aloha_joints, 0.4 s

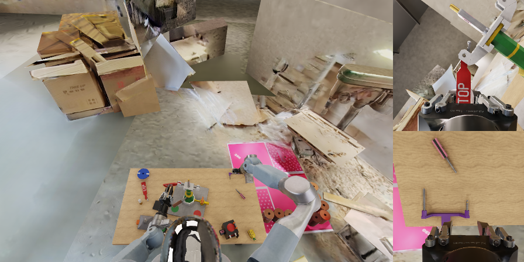R joints -138 -49 72 72 -47 29 -10, 646 -312 473, 38 11 -92, -5 99 10, 48. L joints 62 -51 12 -105 22 15 -32, 514 128 541, 98 -21 0, -12 -55 -83, 27. Camera -59 1 1676, 68 -3 -74, -1 -100 2
[1.077, -0.893, 0.204, -1.827, 0.378, 0.260, -0.561, 0.26, -2.404, -0.849, 1.263, 1.251, -0.819, 0.505, -0.168, 0.46]

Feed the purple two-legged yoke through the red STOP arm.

[1.077, -0.893, 0.204, -1.827, 0.378, 0.260, -0.561, 0.09, -2.491, -0.968, 1.233, 1.043, -0.782, 0.537, -0.131, 0.46]
